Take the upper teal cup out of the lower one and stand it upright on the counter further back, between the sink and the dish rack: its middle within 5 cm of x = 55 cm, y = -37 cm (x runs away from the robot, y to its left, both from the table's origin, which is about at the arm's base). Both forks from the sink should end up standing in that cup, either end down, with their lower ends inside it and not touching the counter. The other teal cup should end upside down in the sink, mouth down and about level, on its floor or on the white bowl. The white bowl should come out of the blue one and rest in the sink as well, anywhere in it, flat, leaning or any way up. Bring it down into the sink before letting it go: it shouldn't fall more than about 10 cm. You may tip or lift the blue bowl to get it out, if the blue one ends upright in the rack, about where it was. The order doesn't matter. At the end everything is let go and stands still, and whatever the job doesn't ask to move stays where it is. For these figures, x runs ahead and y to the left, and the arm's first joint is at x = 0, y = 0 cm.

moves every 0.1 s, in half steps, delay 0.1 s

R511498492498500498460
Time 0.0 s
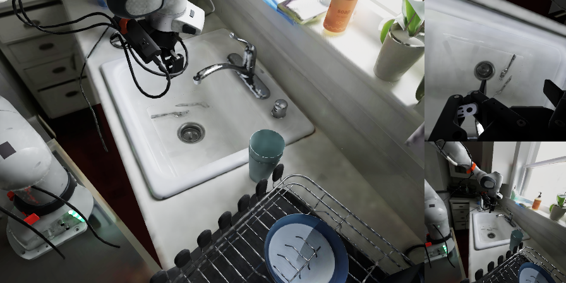C555 R463636406478596516437473573088e393529321

R520498485496500497460
R552496461493498491460
R581492441490496486468
R612488421486496484478
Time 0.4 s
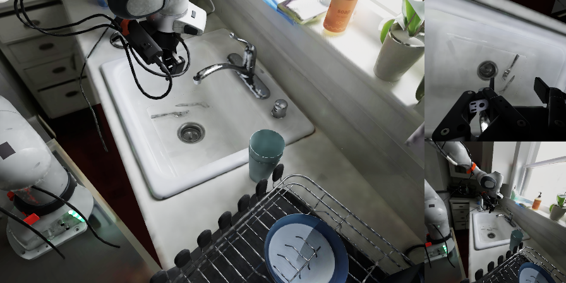C555 R464636405479597515437475574065e393529321

R634486410486494482488
R646490402484494482500
R648494400484492482500
R650498401483492481500
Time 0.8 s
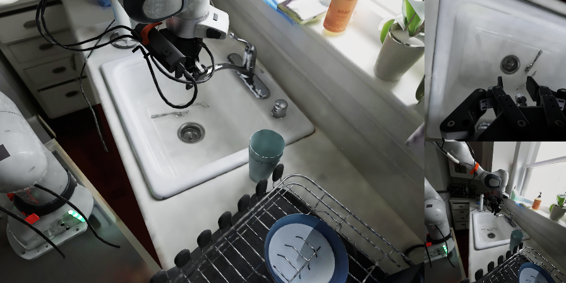C555 R483634390489599508434487574042e395529323

R654502403484492482500
R655506405484492482500
R656508403484492482500
R646510410486492484500
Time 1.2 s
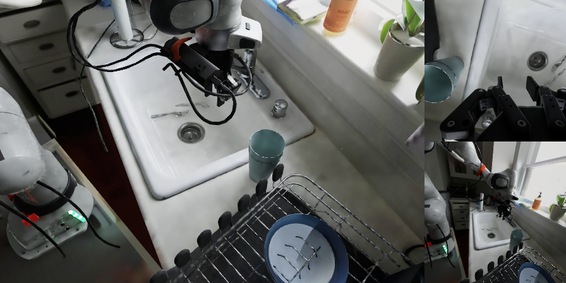C555 R504634375498600500432499574042e402529327

R637512417486492486500
R608510437490494488500
R585506456491494491500
R556502476495494495500
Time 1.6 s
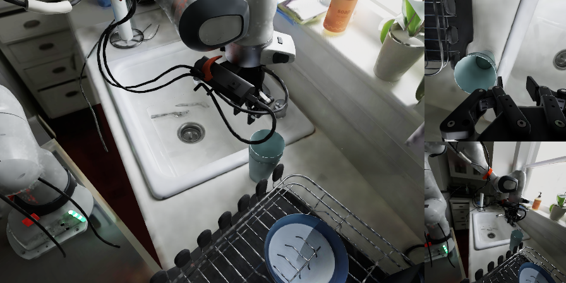C555 R520636363505600495431507572042e410529331

R536498489497494495500
R525496494497496495500
R519494495
R517494494
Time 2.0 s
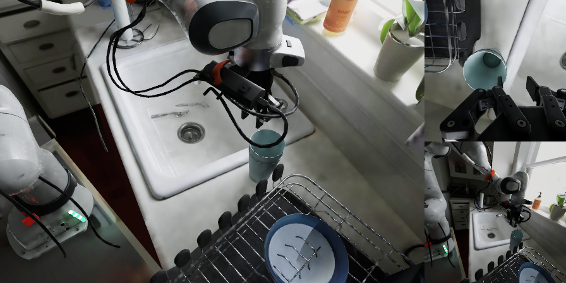C555 R524637361505600493431509572042e413530332

R515494494
R513496496
R509498495
R507500497
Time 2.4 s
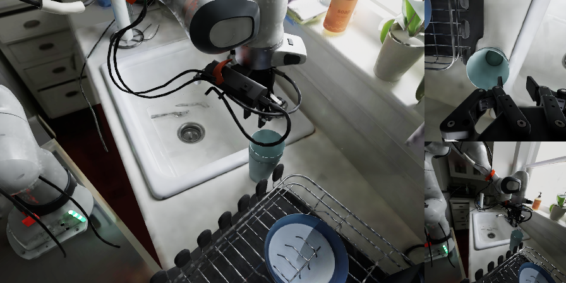C555 R525636361507599492430510571042e413530332

R502502498
hold
hold
hold
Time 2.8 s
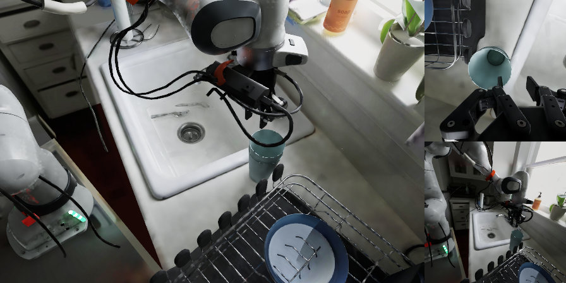C555 R526637360507599492430511571042e414530333

hold
R500514498
R501530496
R501562494
R499588490
R497586492
R495572493
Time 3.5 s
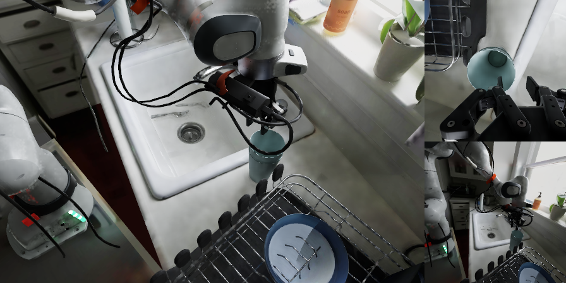C555 R527644359508599492430512570042e417531335

R494544497
R492524501
R490510503
R490504503
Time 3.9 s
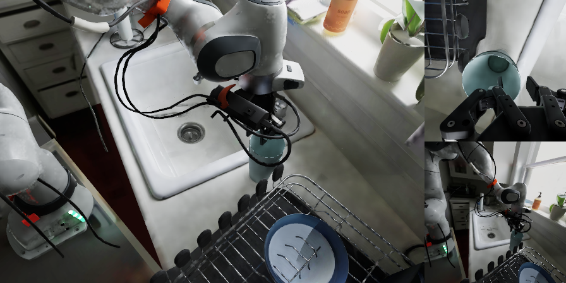C555 R528651358508599490430512570042e420532337

R490504503506502501460
R488504502506502501460
R488502502506502503461
R490500503504500503472
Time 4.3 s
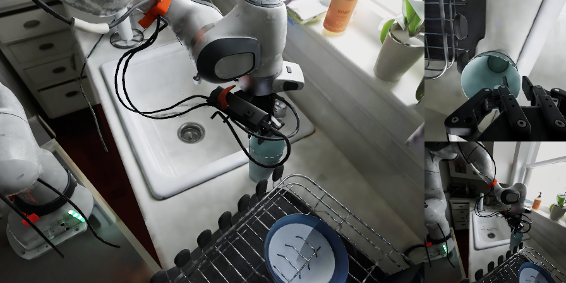C555 R528652358507599491430512570029e421532337

R493498503502500500481
R494496501502500500491
R496496501
R498496502
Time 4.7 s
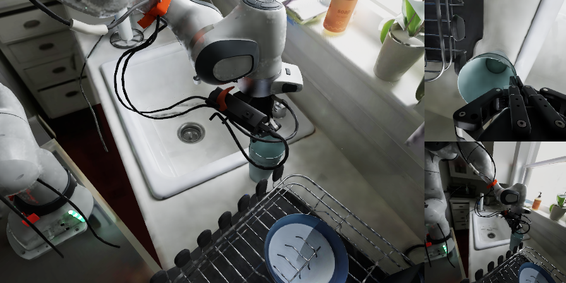C555 R527652359507600493430510571004e420532337

hold
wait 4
R500488500
R500476500
R500454500
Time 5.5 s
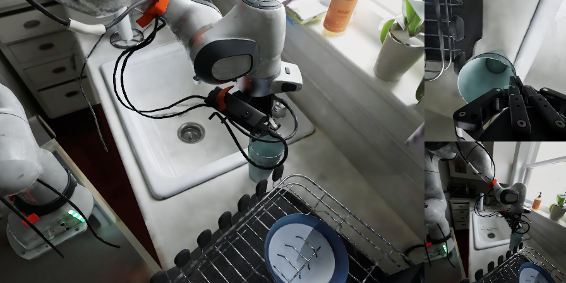C555 R527651359507600493430510571004e419531336

R498436498
R496404497
R498380498
R498368498
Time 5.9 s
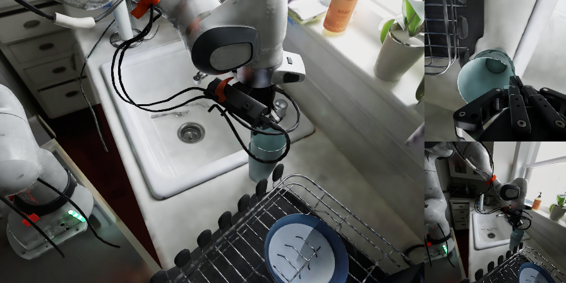C555 R527643359508600495430509571004e416530334

R498366498493500503497
R498394498493498503497
R500424498492498503497
R501458496492500503497
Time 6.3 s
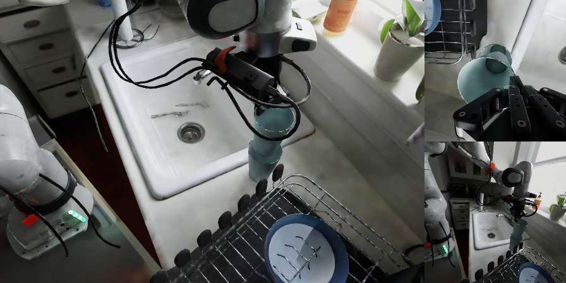C555 R527626359508600496430508571004e410529330

R503482496492500503497
R503492496492500503497
R502494498492500503497
R502494498492500503497
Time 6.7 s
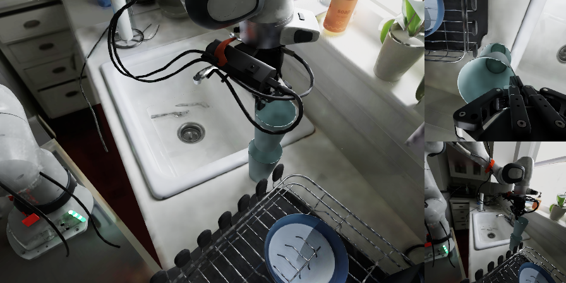C555 R527622359508600497430508571004e408529329

R503494496492500503497
R504496499492500503497
R506498499494502501497
R506502501
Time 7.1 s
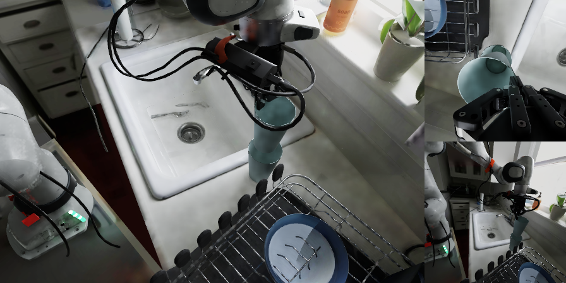C555 R526621359507600494429509570004e408529329

R504504501
hold
hold
hold
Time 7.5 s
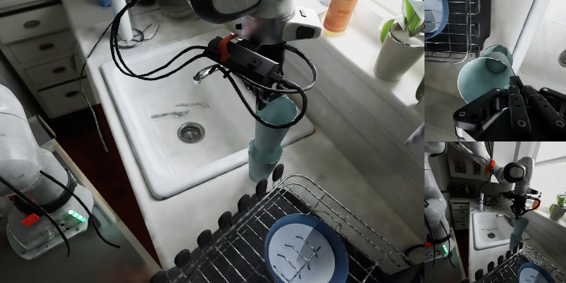C555 R527621359507599493430510570004e409529330

hold
hold
R513498506
R529498510
R573496525
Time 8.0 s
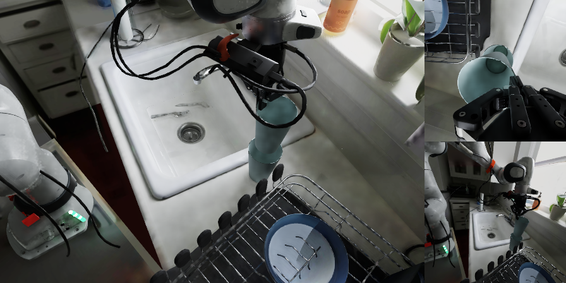C555 R527621359507599493430510571004e411529331

R610498538
R636518548
R652538552
R629586541501496504497
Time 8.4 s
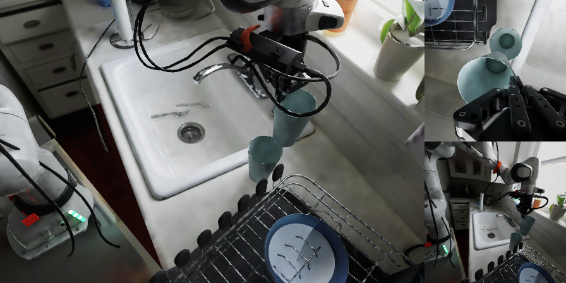C555 R540620364509599492432512572004e420532337

R605624527501494504497
R571648512501494504497
R550656503504494501497
R535632499506496499497
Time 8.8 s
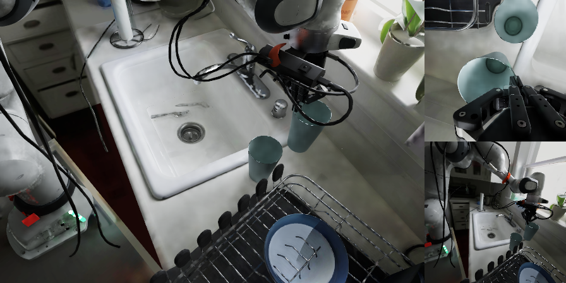C555 R552637369505599490431511572004e435539347

R527606498507496497497
R517576496507496495497
R513554496509494495497
R507538495509494495497
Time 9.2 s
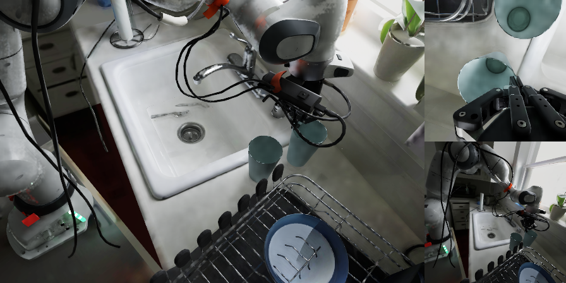C555 R555653369505599489431511572004e443544351

R505530495509496495497
R505524495508496497497
R505520497508496497497
R505518497508496497497
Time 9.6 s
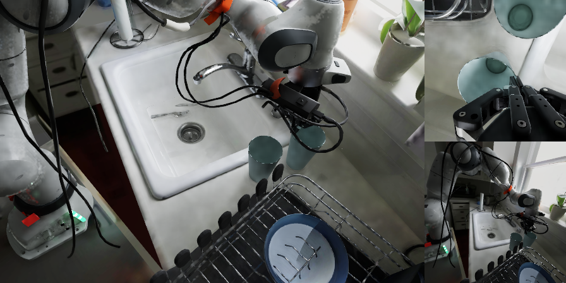C555 R555657369505599489431512572004e444546352

R507514497509496495497
R507512497509496495497
R505510497509496495497
R505508497508496497529
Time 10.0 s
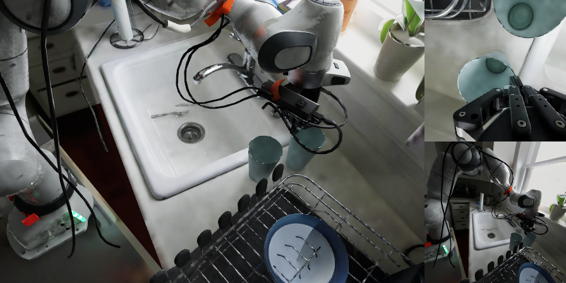C555 R556658369505599489431512572004e445546352

R503508496508496497529
R501506494507496497526
R499504496504496499516
R496502499502498498507
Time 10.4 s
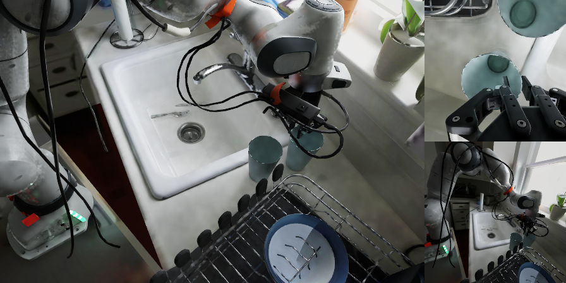C555 R557659368506599492431510571029e445546351

R495498503
R495494503
R496494501
R496494499
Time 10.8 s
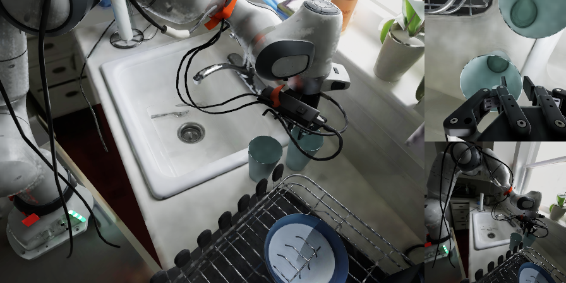C555 R556660369507599493430510571032e445546351

R498496500
R498500498
hold
hold
